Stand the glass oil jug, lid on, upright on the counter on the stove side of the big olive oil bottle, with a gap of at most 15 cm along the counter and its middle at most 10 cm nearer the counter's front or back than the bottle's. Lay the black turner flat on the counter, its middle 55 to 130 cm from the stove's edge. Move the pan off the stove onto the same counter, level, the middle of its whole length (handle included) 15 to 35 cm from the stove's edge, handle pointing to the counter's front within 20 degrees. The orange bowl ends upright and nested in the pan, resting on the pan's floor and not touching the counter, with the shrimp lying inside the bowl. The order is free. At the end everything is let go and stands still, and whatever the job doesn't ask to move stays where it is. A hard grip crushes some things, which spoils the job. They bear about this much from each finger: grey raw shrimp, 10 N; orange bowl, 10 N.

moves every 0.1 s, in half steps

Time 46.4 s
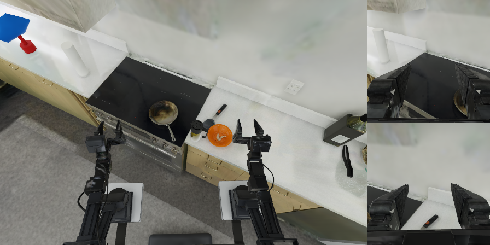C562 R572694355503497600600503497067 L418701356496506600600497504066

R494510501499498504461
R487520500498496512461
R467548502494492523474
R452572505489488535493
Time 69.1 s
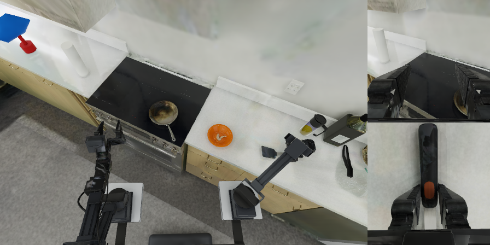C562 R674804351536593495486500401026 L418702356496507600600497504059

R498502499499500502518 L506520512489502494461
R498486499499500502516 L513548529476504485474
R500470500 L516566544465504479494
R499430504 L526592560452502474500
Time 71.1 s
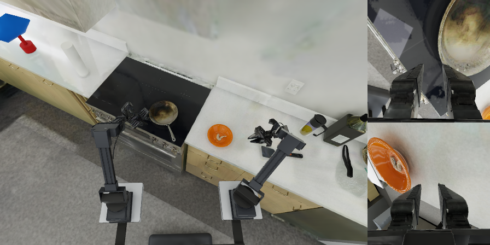C562 R608789372441579516565559452026 L447790401540587531565450557027

R377498537550470549500 L495482522505496497500
R409498526538480536500 L493474518506498499500
R432496517528488526500 L492472516506498499500
R461496510514494514500 L493474515506498499500
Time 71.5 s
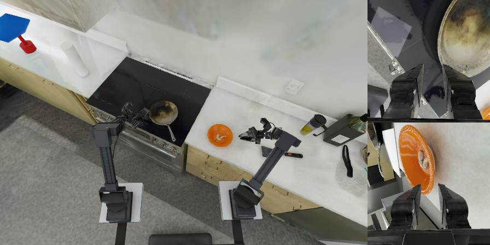C562 R593790377423559524555581479026 L447791401541586531564449558027

R476496504506496508500 L493474515506498499500
R482498500503498505500 L494476513506498499500
R483498502503498505500 L494476513
R484500500 L497480510
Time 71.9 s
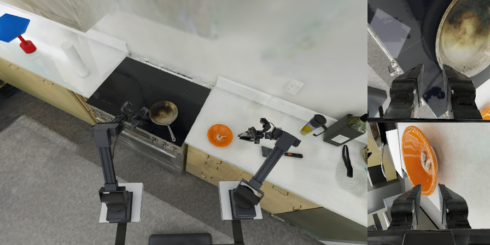C562 R592789377422557525553582480026 L446789403540586532563448558027

R484498500 L498488506
R487500500 L500494503
R490500500
R496500499
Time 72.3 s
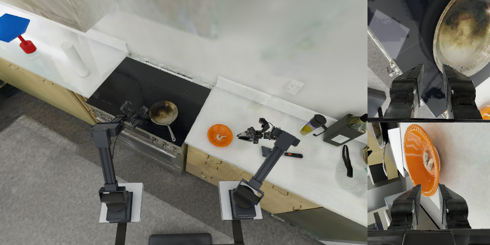C562 R590789377421556525552583481026 L446788403540585533563448558027

hold
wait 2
R494510501 L504512511
R487522500 L506522521
R474540500 L513542529
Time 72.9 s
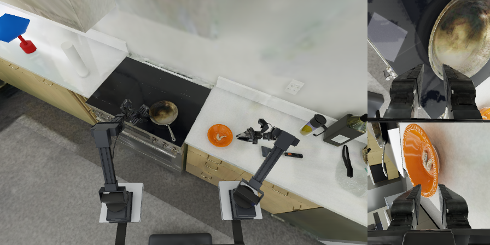C562 R589792377420555525552583481026 L446788407540585535562447557027

R464552499 L518564528
R461546504 L524568522
R461534507 L529566516
R464524509 L530558511
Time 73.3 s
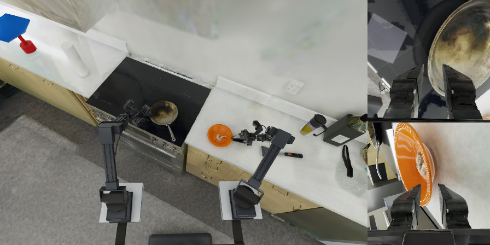C562 R582799378420555525552583481026 L448796412540585535562447558027

R464522509 L528552507
R467518509 L521538499
R472514508 L514526496
R483508505 L512518494
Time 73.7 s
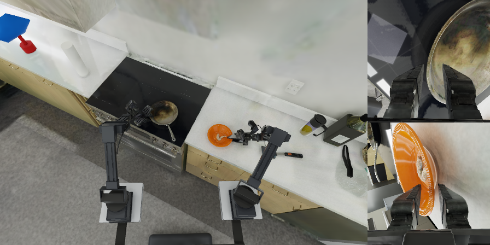C562 R577801379420555525552583481026 L450800413540585535562447558027

R493506499 L511516493
L510518490
L510518490
L508514494
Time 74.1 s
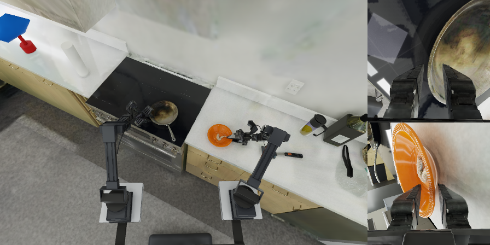C562 R577801380420555525552583481026 L450801413540585534562447558027

L508508496
L504504498
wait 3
L501504498
L505508497
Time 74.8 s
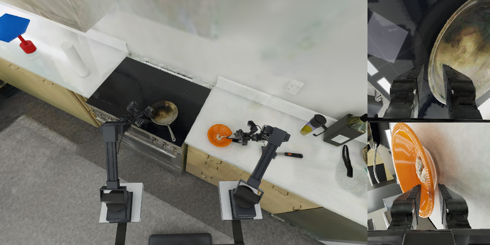C562 R577802380421556525552583481026 L451802412540585533562448558027

L508512496
L511514493
L509512492
L506508492
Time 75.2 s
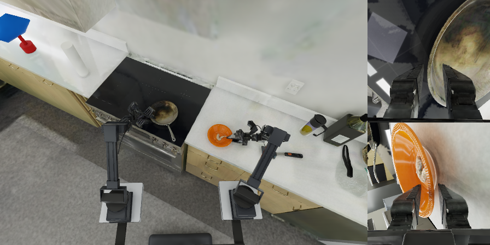C562 R577802380421556525552583481026 L453803412540585534562447558027

R502500501500500500483 L501504493500502500473
R502500501498500499483 L501506493499502502473
R500500500500500500491 L499506492499502502486
L499502494498502499494
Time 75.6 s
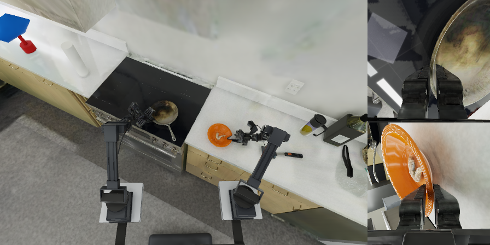C562 R577802379421556524553583481010 L453804412540585534563447558007

L499502494498500499494
L499502494498500499494
R500484503 L501488496
R500470500 L501474496
